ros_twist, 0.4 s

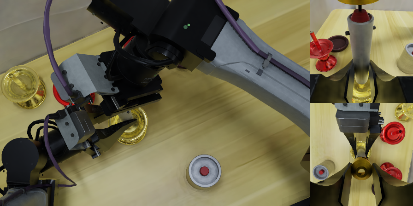R 305 6 243, -9 62 -78, 99 11 -2, 35. L 301 2 124, 9 -99 6, -100 -9 2, 24. Camera 117 23 958, 22 -9 -97, -38 -92 0

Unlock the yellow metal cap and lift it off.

right_twist: {linear: {x: 0.001, y: -0.118, z: -0.032}, angular: {x: 0.01, y: 0.01, z: -0.36}}
right_gripper: {position: 0.024}
left_twist: {linear: {x: -0.004, y: -0.002, z: 0.000}, angular: {x: 0.00, y: -0.01, z: -0.03}}
left_gripper: {position: 0.013}
